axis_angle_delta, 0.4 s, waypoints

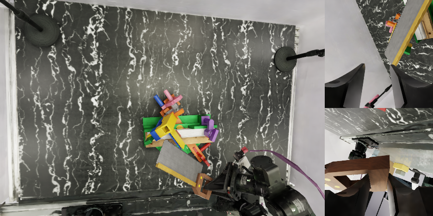R 150 -101 144, -13 62 -77, -70 -61 -37, 25. L 188 37 359, 55 -48 -68, -56 39 -73, 39. Camera 458 179 723, -6 -18 -98, 2 -98 18

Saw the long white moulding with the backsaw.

right position: -0.2 1.4 2.1; rotation: 0.95 -0.10 0.30 8.4; gripper: 0.0
left position: -3.3 -1.8 -4.2; rotation: 0.46 -0.46 -0.76 18.8; gripper: 4.0
